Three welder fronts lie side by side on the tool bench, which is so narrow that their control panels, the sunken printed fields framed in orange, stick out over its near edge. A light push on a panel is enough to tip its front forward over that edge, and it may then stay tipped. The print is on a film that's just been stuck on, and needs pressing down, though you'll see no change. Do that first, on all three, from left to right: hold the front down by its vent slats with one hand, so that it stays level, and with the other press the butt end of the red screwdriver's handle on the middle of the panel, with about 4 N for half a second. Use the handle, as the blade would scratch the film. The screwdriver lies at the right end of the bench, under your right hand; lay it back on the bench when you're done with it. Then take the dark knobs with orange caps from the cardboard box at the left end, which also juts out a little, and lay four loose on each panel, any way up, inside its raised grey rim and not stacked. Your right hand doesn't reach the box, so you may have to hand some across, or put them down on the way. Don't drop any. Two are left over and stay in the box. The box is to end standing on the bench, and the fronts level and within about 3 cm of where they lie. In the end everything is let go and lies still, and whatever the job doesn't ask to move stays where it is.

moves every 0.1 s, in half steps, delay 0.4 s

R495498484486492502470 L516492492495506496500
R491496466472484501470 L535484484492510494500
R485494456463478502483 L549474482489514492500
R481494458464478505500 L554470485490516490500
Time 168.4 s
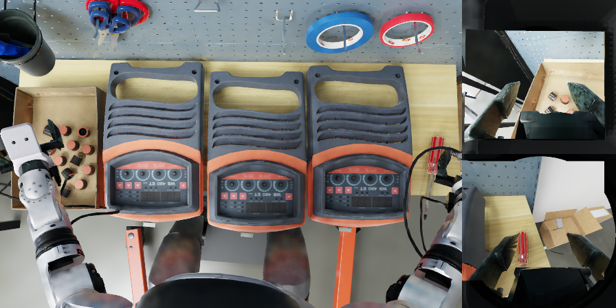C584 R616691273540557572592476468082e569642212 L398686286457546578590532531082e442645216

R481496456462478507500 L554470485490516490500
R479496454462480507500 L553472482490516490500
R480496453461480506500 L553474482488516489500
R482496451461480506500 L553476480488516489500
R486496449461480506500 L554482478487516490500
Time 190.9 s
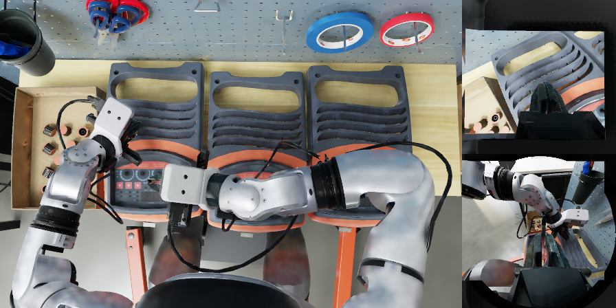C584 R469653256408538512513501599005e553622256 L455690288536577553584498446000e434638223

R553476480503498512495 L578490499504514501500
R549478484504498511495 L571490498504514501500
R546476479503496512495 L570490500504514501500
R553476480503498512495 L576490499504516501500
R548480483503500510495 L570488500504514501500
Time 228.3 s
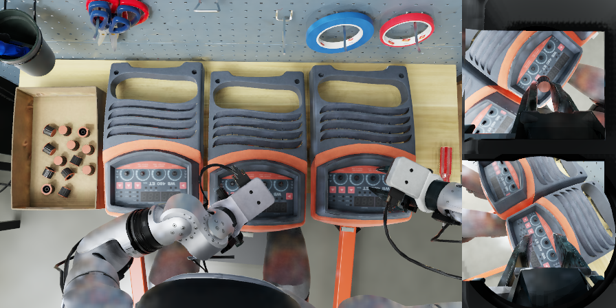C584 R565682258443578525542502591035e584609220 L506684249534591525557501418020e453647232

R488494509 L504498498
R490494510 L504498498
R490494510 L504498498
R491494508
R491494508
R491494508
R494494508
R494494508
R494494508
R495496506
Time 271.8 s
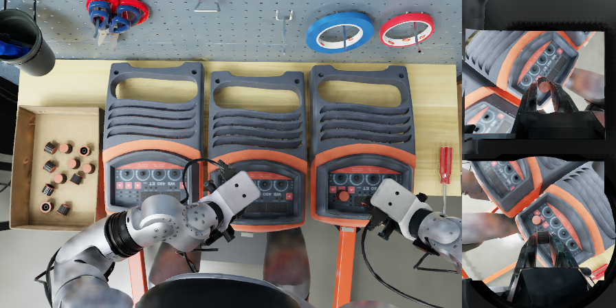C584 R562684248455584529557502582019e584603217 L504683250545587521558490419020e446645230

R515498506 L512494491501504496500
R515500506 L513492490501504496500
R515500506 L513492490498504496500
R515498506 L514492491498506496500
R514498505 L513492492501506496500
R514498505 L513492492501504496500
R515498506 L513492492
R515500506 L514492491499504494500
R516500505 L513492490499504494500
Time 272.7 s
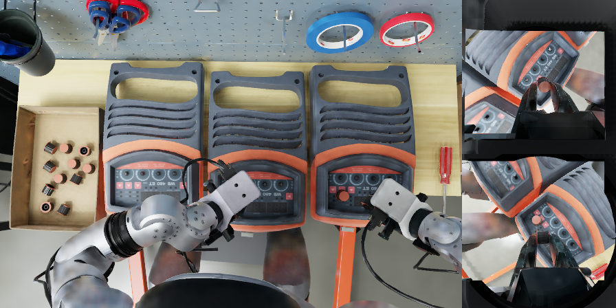C584 R562684248455584529557502582019e584603217 L504683250545587522558490419020e446645230

R515498506 L513492490499504494500
R514498505 L514492491501504496500
R514498505 L514492491501506496500
R515498506 L513492490501506496500
R515498506 L513492490500506497500
R515498506 L513492490501504496500
R515498506 L512492491501504496500
R515498506 L513490492501504496500
R511500506 L514490491499506494500
R506500505 L513490492501506496500
R505498504 L513490492501504496500
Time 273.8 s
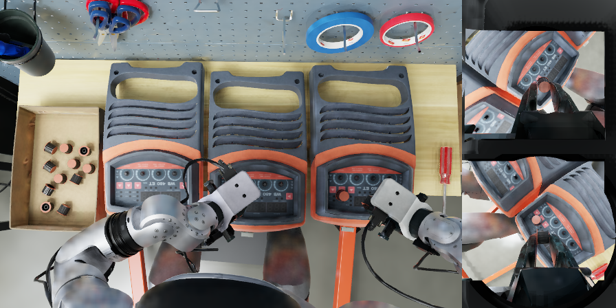C584 R562684248455585529557502582019e584603217 L504683250545587521558490419020e446645230

R502498504 L512492494
R502498504 L513492492501504496500
R502498504 L513492492501506496500
R503500502 L513492492501504496500
R498516516 L539508492501504496500
R492532527 L563524492501504496500
R495528524 L555524494
R504524511 L530522493
R505522506 L518520493500506497500
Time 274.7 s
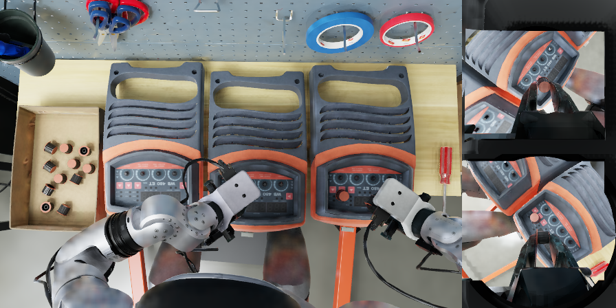C584 R564684249456585529558502582019e584603217 L504684250545587521558490419020e447645230

R502524507 L518516493501506496500
R504520505 L515512494501506496500
R505516504 L513506492501504496500
R503512502 L513504492
R502508501 L514500491
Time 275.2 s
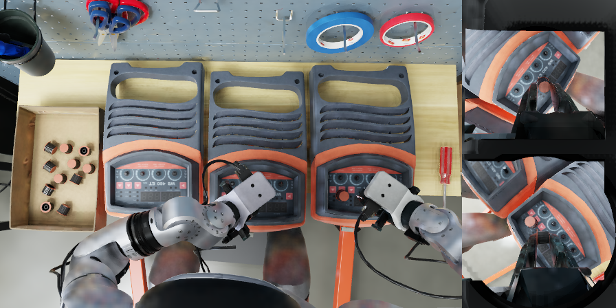C584 R562691252456585529558502582019e584611217 L511690250545587521558489419020e452647230

L514496491500506497500
R499500502502498501514 L514494491500506497514
R500500503502500501510 L513494490500506497512
R499500502502500501505 L514492491501504496507
L516492489501504496500
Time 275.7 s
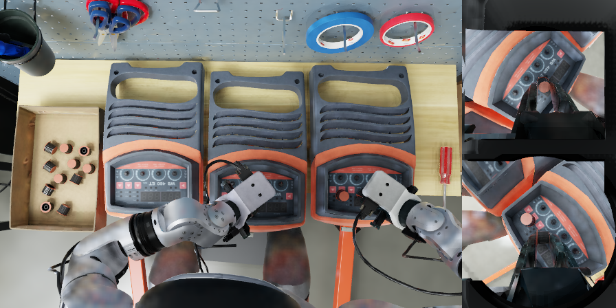C584 R563693252457585529558501582019e584613217 L511693250545587521558490419020e451647230

L516492489501504496500
L516492489501506496500
R498492499 L514482488499506494500
R501482498 L511472488499504494500
R502470497 L508460489501504496500
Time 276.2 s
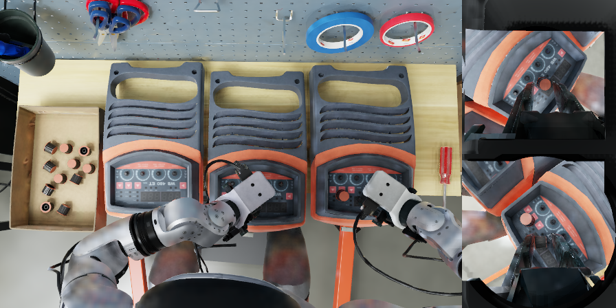C584 R563693252457585530558501582029e584613217 L510693250545587521558490419032e451647230

R503462500 L508454486499504494500
R490466500502500501508 L481460486498502496500
R479470502502500501508 L454466485498500496500
R477480500 L452474487498500496500
R476486502499500502500 L456478489498492496500
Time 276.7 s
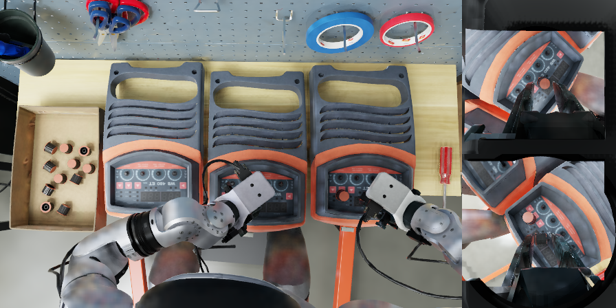C584 R564689251457586529557501582029e584610217 L510689251544587522558491419032e450647229

R470490503502498501500 L450482487495484496500
R475492504502496501500 L453486490495482496500
R474494501502494501500 L455484494495482496500
R473496502503492500500 L449486494495480496500
R472498501503492500500 L453488492495482496500
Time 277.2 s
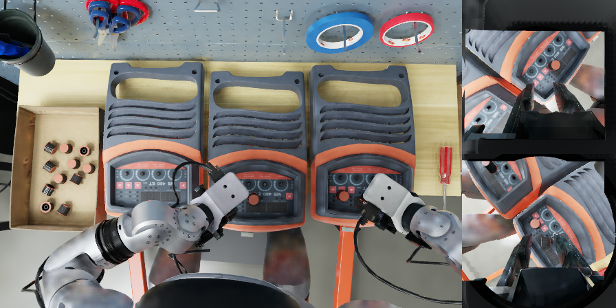C584 R559685251456585528556502583036e585605217 L495686249539589523565491424032e440643225

R470498500502492501500 L454486495498480496500
R470498500502492501500 L448488496497478498500
R472498501502494501500 L451490496497482498500
R472498501503494500500 L453488500498480496500
R469498502503492500500 L446490499497478498500
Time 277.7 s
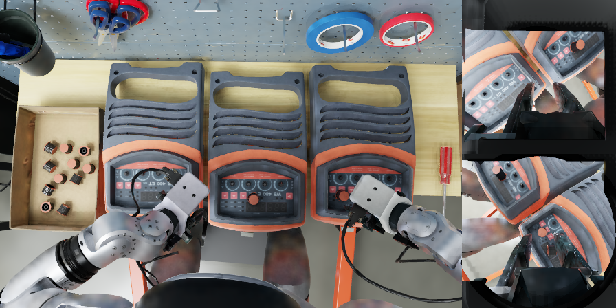C584 R554685250454585527553502585036e584606218 L481686248533591526576491435032e431636218

R472498501503492500500 L450492500498480499500
R470496500502492501500 L449492502498478499500
R468496499502494501500 L439494502497476500500
R469496502502494501500 L443496502497478500500
R470498500503492500500 L442496504497478500500
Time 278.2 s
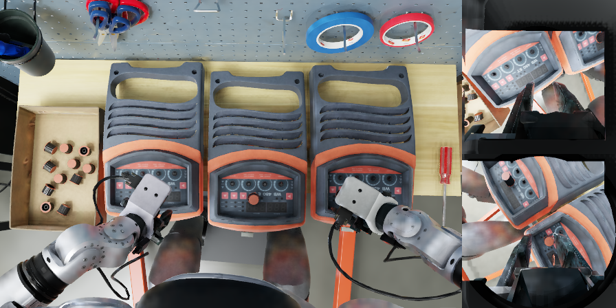C584 R547685249452584524548502588036e584608218 L464685247524593528587493451032e424624211

R469498502503492500500 L436496502497476500500
R472498501502492501500 L440496500496478502500
R470498500502494501500 L439496504497476500500
R468498499502492501500 L433498502497474500500
R470496497502492501500 L437500500496476502500
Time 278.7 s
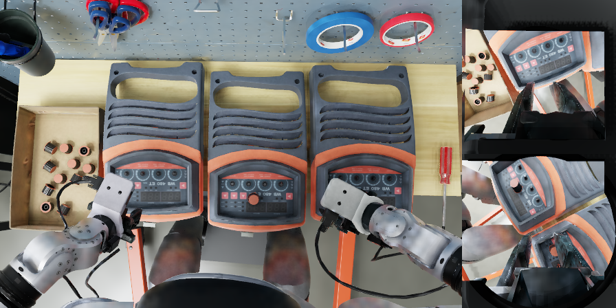C584 R542685249451584523545502589036e584610219 L451685246517594528593494464032e421616207

R471496498503492500500 L435498504498476503500
R468498496502492501500 L430498500495474504500
R470498497502492501500 L434500495495476504500
R471498496502492501500 L432500497495476504500
R468498496502492501500 L428502493495474504500
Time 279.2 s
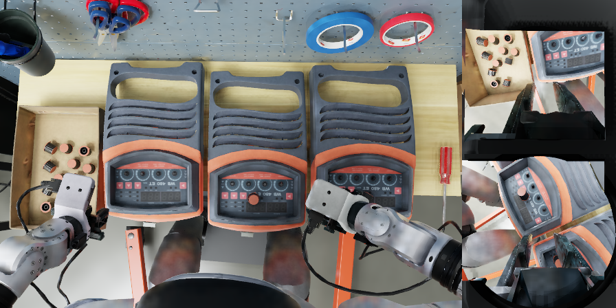C584 R536684249449584521540502591036e584614220 L436684246509596528598497481032e421609205

R471498496502494501500 L432502491495476504500
R471498496501492498500 L430502490492476504500
R468496496502492501500 L426502489492474504500
R468496496502492501500 L433502490492476504500
R468498496502492501500 L435520486492472504500
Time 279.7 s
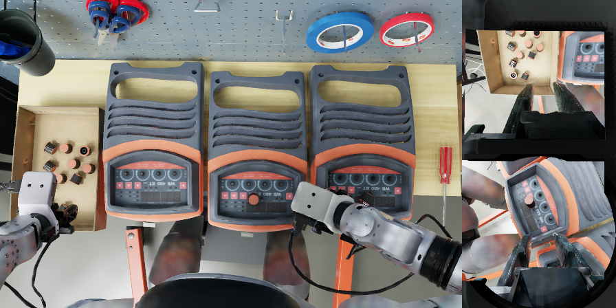C584 R529685248447583519536502593036e583618222 L419684246500597526600500500032e420608206

R464496495502490501500 L438532486491470506500
R472496497502492501500 L453530482492474504500
R475498496502492501500 L474540471488478503500
R475498496502492501500 L490546477489482502500
R474498498502492501500 L492546484490484503500
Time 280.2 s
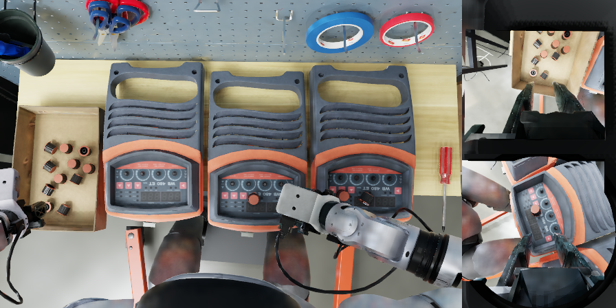C584 R524685247446583516531502595036e581622224 L406685247492597523599504516032e420609208

R484496498 L491530478490490503500
R486496499 L494526478492492504500
R487498500 L496524485493494502500
R484498501 L500524490496494502500
R487498500 L497522490496494502500
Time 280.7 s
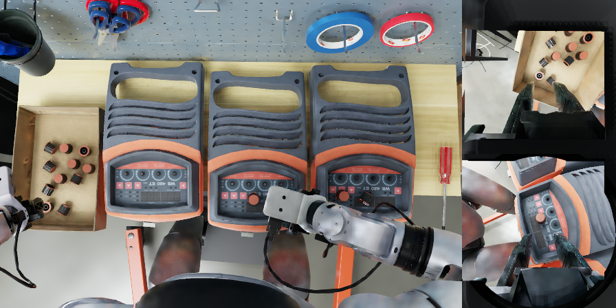C584 R519685247445583514527502596036e579626227 L402693246489598519595505530032e421617212

R489498502 L498522489494494501500
R490498500 L496520492496494502500
R490498500 L498522489493494502500
R492498501 L500516487494496501500
R493496500 L500510490
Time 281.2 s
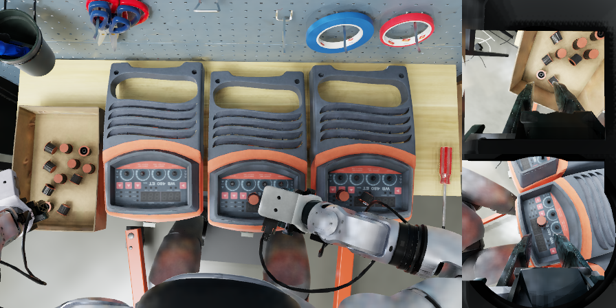C584 R517685247445583514526501596036e578628228 L401697245487598517594507534032e422621212

R493496500 L501504488
R493496500 L502504491
R493496500 L503504492
R493496500 L502504491
R493496500 L503504492
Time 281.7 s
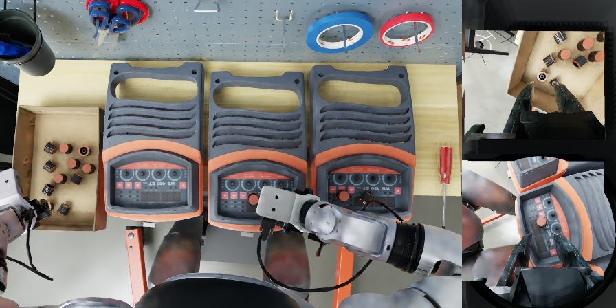C584 R517686247446583514526501596036e577628228 L401699245485598515592508537032e423623214

R493494500 L503504492
R493494500 L503504492
R494496498 L503504492
R494496498 L503504492
R494496498 L503504492
R494496498 L502504494
R494496498 L502504494
R494496498 L502504494
R496496499 L502502494
L502502494
L504502495
L502502497
L501502496
L502502494
L502502494
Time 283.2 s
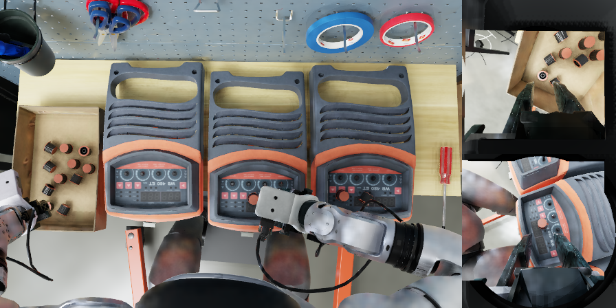C584 R516685247445582514526501597036e576630229 L401700244485598514592509537032e424625215

L501502496
L502502497
L501502496
L502502497
R485516506 L500524497
R469532514 L498546499
R472540514 L492552497
R486540512502502494500 L488544489495502504500
R494534508 L488532489495502504500
R495528506 L490526490
R496520505 L493520492
R495516504 L498518493
R499510502 L499512494
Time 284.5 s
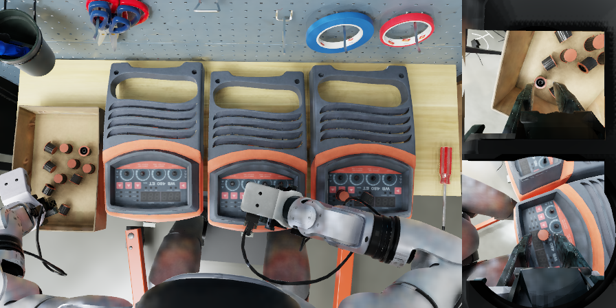C584 R510691248444582513526502597036e572635231 L401708246486598515592508537032e427630219

R502506501 L500508493
R502502501500498500495 L502504494499502502495
R502502501500498500495 L504504495500502500495
R502502501501500498493 L505504496498500499493
R503502500501500498493 L504502501498500499493
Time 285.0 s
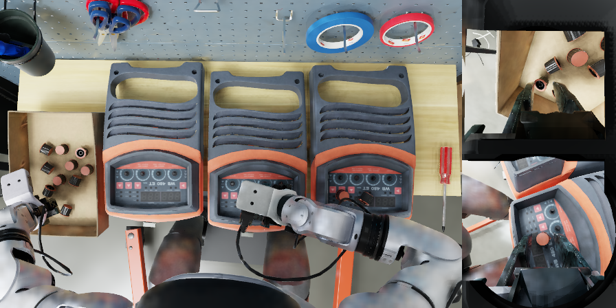C584 R508694249445582514526501596036e570637231 L399711245485598514592509538032e429633222

R503502500501500498493 L504502501498500499493
R501502498500500500493 L504504498498500499493
R501502498500500500493 L504504498498500499493
R501502498500500500493 L504504498498500499493
R503502500500500500493 L504504498498502499493
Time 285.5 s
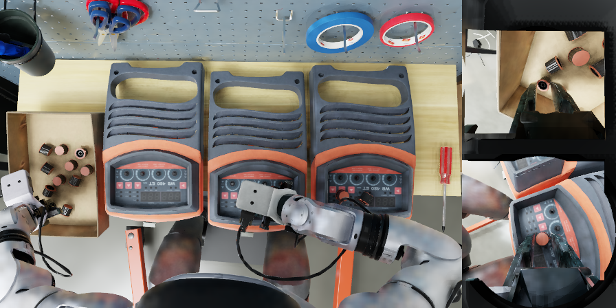C584 R508694249445582514526501597025e570637231 L399711245484598514592509537021e429633222

R503502500500500500495 L504504498498502499494
R502502501501498498495 L504504498498502499495
R502502501501500498506 L505504496500502500495
L505504496500502500495
L506504499500502500495
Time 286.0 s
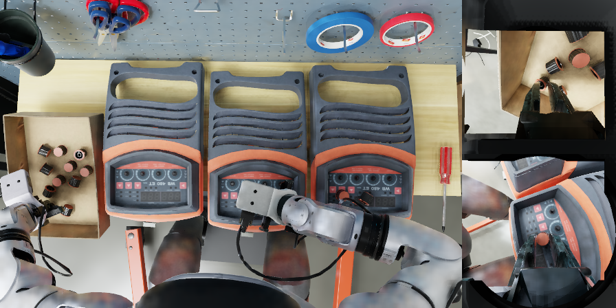C584 R508694249445582514526501596021e570637231 L399711245484598514592509538012e429633222

L503502502
L504502501
L504502501
L504502501
R500492500 L501492498
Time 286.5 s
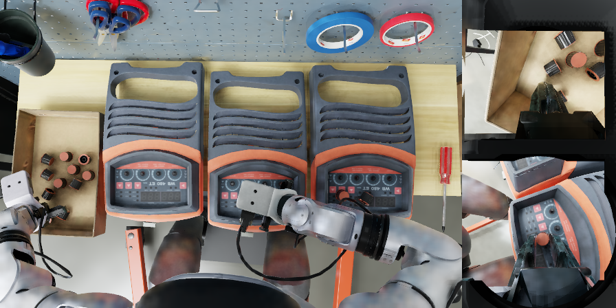C584 R508694249445582514526501597021e570637231 L399711245484598514592510537000e429633222

R500480500 L502482501
R500464500 L504468505
R499452502 L504456511
R502452501 L509444512502510497500
R504456501499498502500 L510434513506518495500
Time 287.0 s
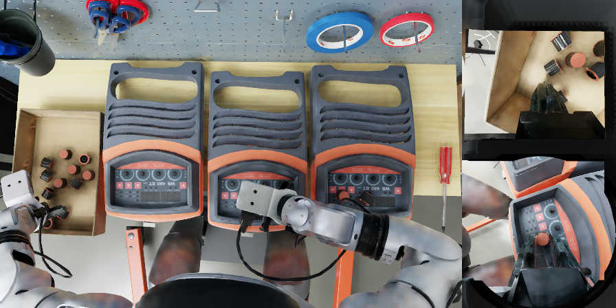C584 R509694249446583514526501597021e570637231 L399711245484598514593510536000e428632221

R523468500499496502500 L512430517509524494500
R537478500499494502500 L516430519510526493500
R547486500500494503500 L522430521510530493500
R546488505502494504500 L526430522513530492500
R545492504502494504500 L553448522513530492500
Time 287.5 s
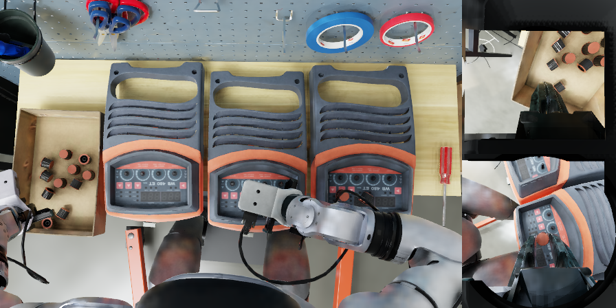C584 R510686249446583514526500597021e572633232 L398699244484598515595511530000e423623215

R540494503502494504500 L576462525516530492500
R532496504 L575476526515526494500
R532496504500496503500 L574482525514524495500
R538496503 L578490519512522497500e504504478
R539498504500496500500 L576494509510520497500e504508478
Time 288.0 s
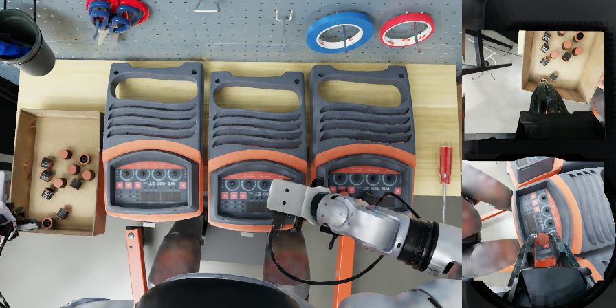C584 R522684249447584512523501597021e580624228 L402686245491597521599507509000e420608210

R538496506 L576496505508522499500
R540496507503496500500 L579498502506524499500
R540498507 L576500499505522496500
R538496509502496501500 L579502494505520496500
R542496507 L584500495507522498500
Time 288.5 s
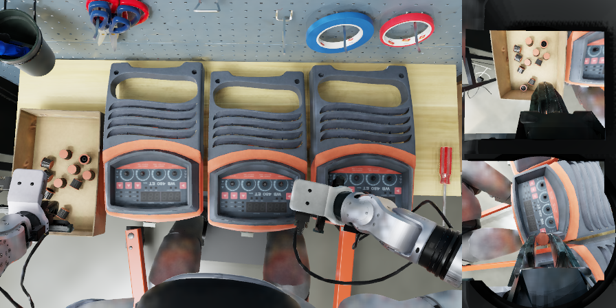C584 R531684249446584510520502598021e583617224 L419683248499595530600504492000e420606206

R542496507503496500500 L580500497505520496500
R542498507 L582500494505522496500
R544498508 L584502491502522497500
R544498508501498498500 L580502487502522497500
R545496506 L580504483500522497500
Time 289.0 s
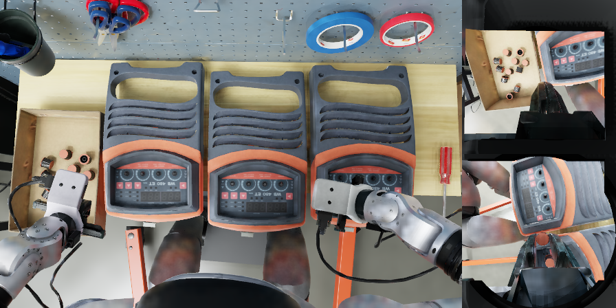C584 R540684249446584508518502598021e584612222 L435683249505594534597504475000e421608206

R550496507501496498500 L585504484501522498500
R547496508 L581502486501522496500
R547496508 L580504480500524497500
R551496506502498497500 L583504480501524498500
R550496507 L582502484501524498500
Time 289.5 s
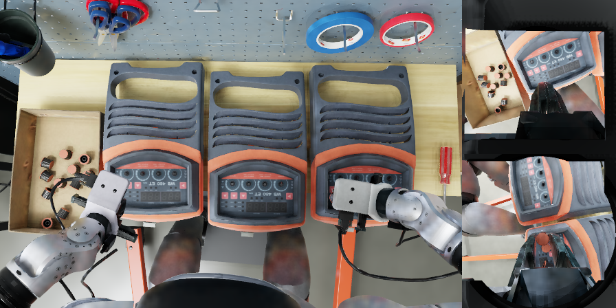C584 R549684250446584507515502599021e584609220 L453682251512591539591505459000e422616209

R550496507502496497500 L580502480501526498500
R552496507 L583500482501526498500
R550496507 L580500483500524497500
R548496506502498497500 L579500482501526498500
R547496508 L581502478500528497500
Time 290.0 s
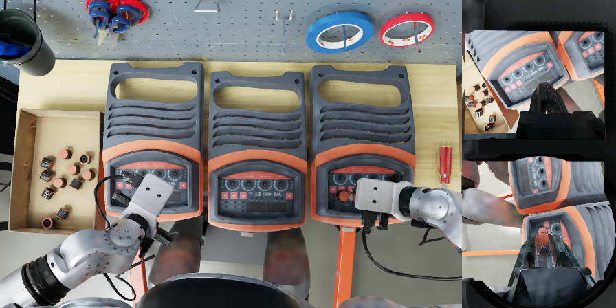C584 R557684250446584506513502599021e584609220 L468683250519590539585506447000e426628213

R545496506 L576500482501526498500
R544496508 L572500484503526500500
R541494508 L568502483500524500500
R537494508501502498500 L564500485501524498500
R530492507 L546500485500518500500
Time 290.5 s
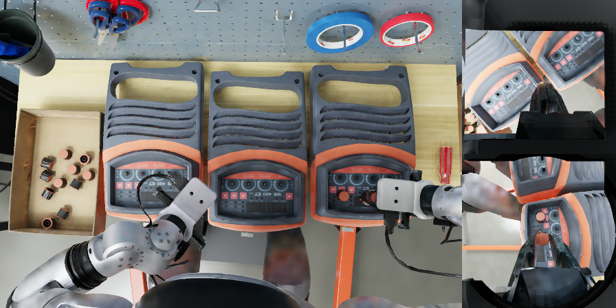C584 R566684250446584504509502600021e584610220 L486682251527588540574508433000e437641219

R528492509 L540500487501516498500
R527492510 L538498489501516496500
R524494511 L536496492502516497500
R523492510 L534496491502514497500
R522492511 L530496490501512496500
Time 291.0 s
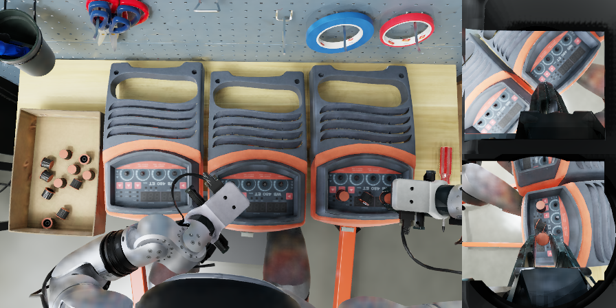C584 R571684249446584502508503600021e584613220 L497683250531587537565510424000e445646224

R522492511504502498500 L527496490501510496500e511500518
R520492510 L529494492501512496500e513500520
R521492508 L532494491501510496500
R518492509 L524494488500508497500
R514492511 L518494489500508497500
